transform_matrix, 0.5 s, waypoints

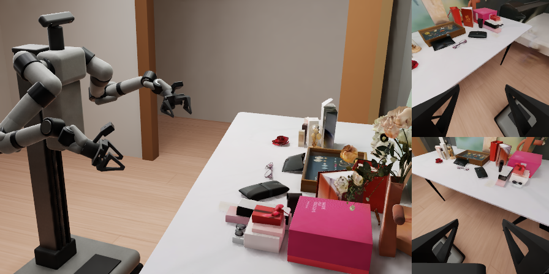R 487 -293 178, 71 50 -50, 57 -82 0, 89. L 442 291 177, 71 -50 -49, -57 -82 1, 89. Base. Camera 1327 -1579 818, -36 87 -34, 93 38 0
right matrix: 0.411 0.572 0.710 0.487 0.283 -0.820 0.497 -0.293 0.867 -0.003 -0.499 0.178; gripper: 0.089
left matrix: 0.409 -0.573 0.710 0.442 -0.279 -0.819 -0.501 0.291 0.869 0.006 -0.495 0.177; gripper: 0.089
base: 0.000 0.000 0.000

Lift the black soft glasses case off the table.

right matrix: 0.411 0.571 0.711 0.487 0.282 -0.821 0.497 -0.293 0.867 -0.004 -0.498 0.178
left matrix: 0.407 -0.573 0.711 0.442 -0.280 -0.819 -0.500 0.291 0.870 0.004 -0.494 0.177
base: 0.024 0.003 0.000
